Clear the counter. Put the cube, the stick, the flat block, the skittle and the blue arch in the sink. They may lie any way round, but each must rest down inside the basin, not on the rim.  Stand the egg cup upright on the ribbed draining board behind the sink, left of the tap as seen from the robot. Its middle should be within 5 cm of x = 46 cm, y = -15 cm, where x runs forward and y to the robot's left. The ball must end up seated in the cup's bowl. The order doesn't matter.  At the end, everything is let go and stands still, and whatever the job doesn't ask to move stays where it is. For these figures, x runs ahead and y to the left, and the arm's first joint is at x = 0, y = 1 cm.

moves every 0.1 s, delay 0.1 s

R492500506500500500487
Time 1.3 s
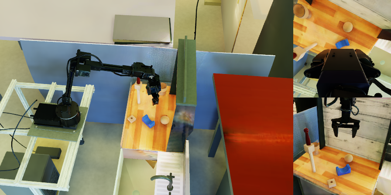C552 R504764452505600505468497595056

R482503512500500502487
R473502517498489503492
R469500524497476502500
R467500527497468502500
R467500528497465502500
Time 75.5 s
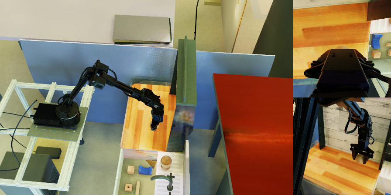C552 R506791432498600501520499598040

R473472432500513499490
R477473442500511499490
R482476452500509499490
R498483464500508500490
R511491473500506500490
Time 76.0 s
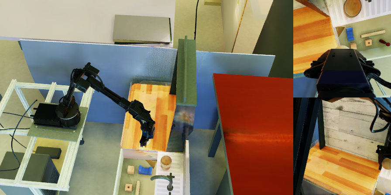C552 R497781409500600501533499594040

R530511475500506500490
R540532475501508502490
R538538480502506503490
R531535487502502504490
R521523493501500503490
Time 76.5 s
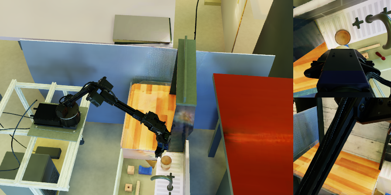C552 R513783397503600500541499591040

R514515498
R505508500
R501503500
hold
hold
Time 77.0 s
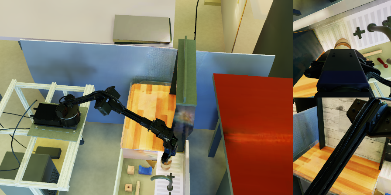C552 R520790395502600500542499591040

hold
hold
hold
hold
R499508501
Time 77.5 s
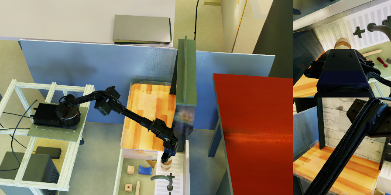C552 R520790395501600501542499591040

R499515501
R499518501
R499517500
R500510501
R501505501
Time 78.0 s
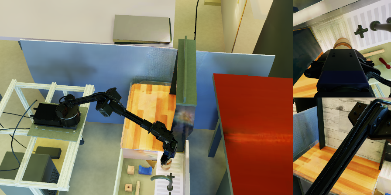C552 R519795395499600502542499591040

R501502500
hold
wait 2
R500501499500500499517
R501500500500500499517
R500498500500500500513
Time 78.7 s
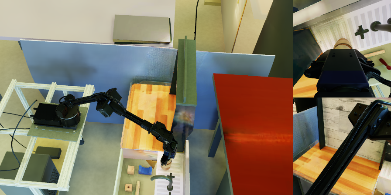C552 R519795395500600501542499591048

R500496500
R494489503
R489483505
R477472510
R469462513
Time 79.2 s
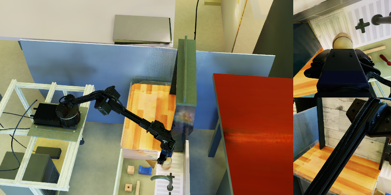C552 R515794397497600503542499591055

R466465515
R468472515499500497500
R476482511
R484489507
R494494502
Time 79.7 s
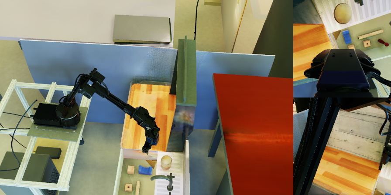C552 R500783403497600502542499591055

R498497501
hold
hold
hold
hold
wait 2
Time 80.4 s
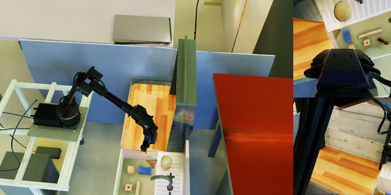C552 R499782404498600501542500591055

hold
hold
hold
hold
hold
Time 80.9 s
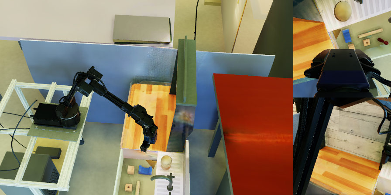C552 R499782404498600501542500591055

hold
hold
hold
hold
hold
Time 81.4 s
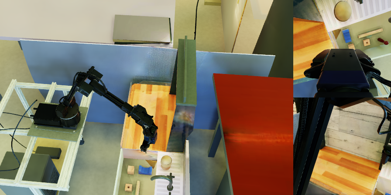C552 R499782404498600501542500591055

done
